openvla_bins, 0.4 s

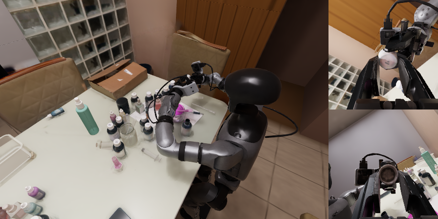R 117 -154 758, -68 9 -72, -73 3 69, 27. L 110 -149 752, 47 -70 54, 49 72 50, 27. Camera 654, 0 -70 -72

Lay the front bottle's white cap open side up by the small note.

128 128 128 128 128 127 0 128 128 128 128 128 128 134
